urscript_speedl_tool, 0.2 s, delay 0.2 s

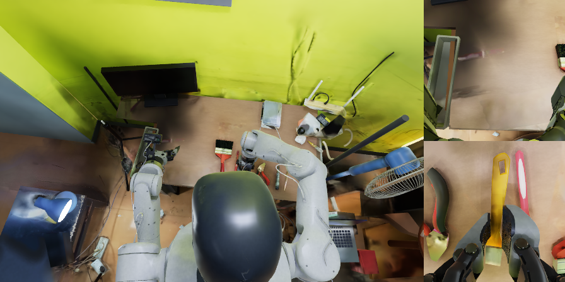R 144 1311 306, -10 94 -33, -95 1 32, 11. L -223 1075 369, 11 57 81, 99 -2 -12, 121. Camera 1359, -1 94 34, 100 1 0

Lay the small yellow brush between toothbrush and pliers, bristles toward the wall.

speedl(in_tool([-0.012, -0.019, 0.034, 0.13, 0.01, -0.39]), a=5) # right
rq_move(255) # right
speedl(in_tool([0.000, 0.000, 0.000, 0.00, 0.00, 0.00]), a=5) # left
rq_move(0) # left
